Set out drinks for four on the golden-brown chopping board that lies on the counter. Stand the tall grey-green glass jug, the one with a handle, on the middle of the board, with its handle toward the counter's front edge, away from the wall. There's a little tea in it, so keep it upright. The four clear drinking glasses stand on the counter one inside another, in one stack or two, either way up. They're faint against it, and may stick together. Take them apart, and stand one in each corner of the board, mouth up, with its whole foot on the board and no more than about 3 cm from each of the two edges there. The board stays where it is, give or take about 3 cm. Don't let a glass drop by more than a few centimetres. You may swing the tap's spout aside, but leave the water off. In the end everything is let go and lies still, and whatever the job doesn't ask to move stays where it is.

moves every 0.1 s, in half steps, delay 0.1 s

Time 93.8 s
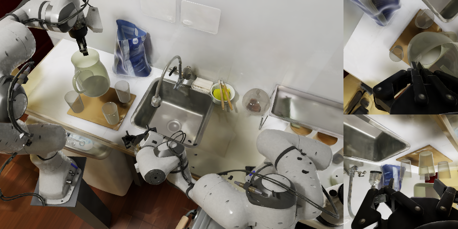C557 R461762401471550582406500466089e567684293 L403720473497600504528505404006e378637354

hold
hold
hold
hold
hold
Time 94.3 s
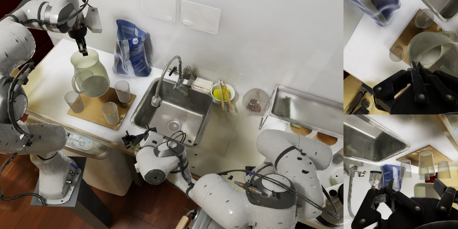C557 R461762401471550582406500466089e567684293 L402720473498600505527505404006e378637353

L502516502
L502532502
L502556502
L502576502
L502590502500500500493
L500596502
L500598502
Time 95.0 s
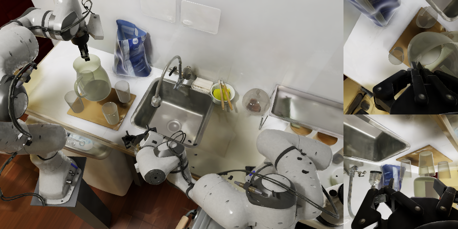C557 R461762401471550582406500466089e567684293 L402732473498600506527506404006e378637356

L500590502500500502493
L500566502
L500556502
L500546502
L500542502
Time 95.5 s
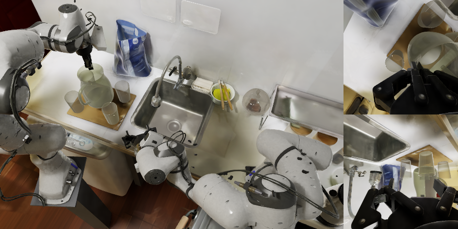C557 R461762401471550582406500466089e567684293 L402746474499600506526506404006e378636361

L498536500
L498532500
L498528500
L498526500
L498524500501498506494
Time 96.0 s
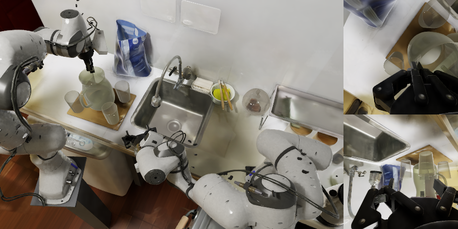C557 R461762401471550582406500466089e567684293 L403751474499600506526506404006e378636364

L496520501501498506493
L496520499501498506493
L496518499501498506493
L496516499501498506494
L496512499501498506494
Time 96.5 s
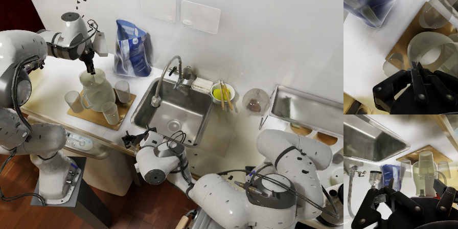C557 R461762401471550582406500466089e567684293 L403754474500600506526506404006e378636365

L496508501501498506493
L496506501501498506494
L496506499501498506494
L496506499501498506494
L498504498501498506493
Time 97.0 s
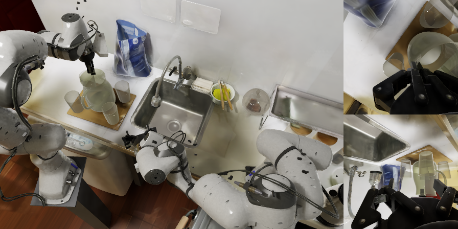C557 R461762401471550582406500466089e567684293 L402754474499600507526507404006e378636365

hold
hold
hold
hold
L500500500500500500540
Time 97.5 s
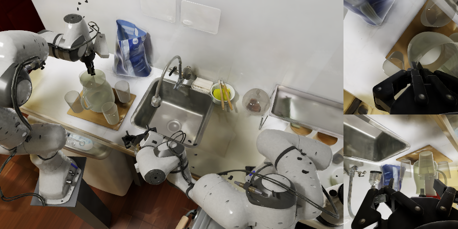C557 R461762401471550582406500466089e567684293 L402755474497600507527508404006e379636365

L500500500500500500540
L500500500500500500540
L499504496498500500531
L499494494496500501522
L499482492496500501512
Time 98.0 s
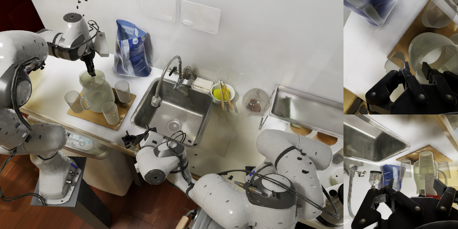C557 R461762401471550582406500466089e567684293 L402753475497600508527509404046e379636364

L499460492
L498442490
L496424486
L495414483
L488402476495502497540
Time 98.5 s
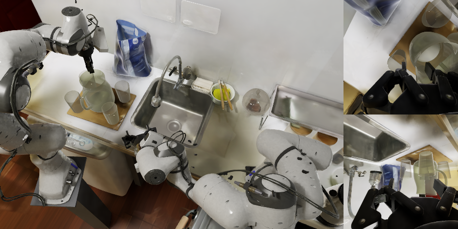C557 R461762401471550582406500466089e567684293 L402743475495599509528510404049e379637359

L481396469495502497540
L471384460495504495537
L464376451495504493528
L477412459495504493518
L493452471495504493508
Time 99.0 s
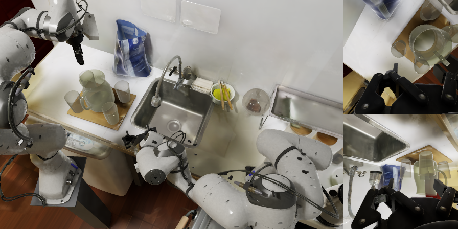C557 R461762401471550582406500466089e567684293 L394721471493599509529511405089e379638348

L507488481493506493500
L514508486491506491500
L515514490491506491500
L515514492492506491500
L509510494493504493500
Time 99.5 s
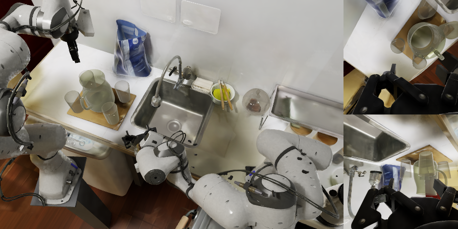C557 R461762401471550582406500466089e567684293 L394719468495600509528510404089e379639345

L506506497495502497500
hold
hold
L502496502
L502496502
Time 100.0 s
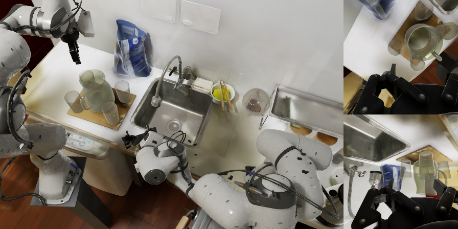C557 R461762401471550582406500466089e567684293 L395720468497600506527507404089e378638346

hold
hold
hold
hold
hold
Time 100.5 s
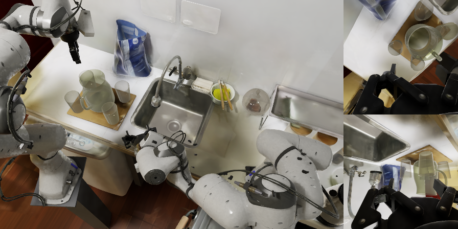C557 R461762401471550582406500466089e567684293 L395720468497600507527507404089e378638346

hold
hold
hold
hold
hold
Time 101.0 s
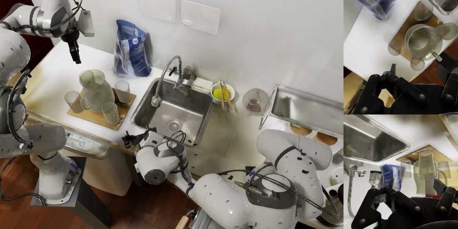C557 R461762401471550582406500466089e567684293 L395720468497600506527507404089e378638346

hold
hold
hold
hold
hold
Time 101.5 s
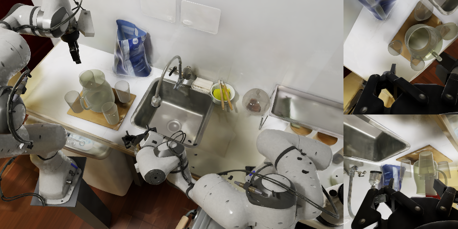C557 R461762401471550582406500466089e567684293 L395720468497600506527507404089e378638346

done
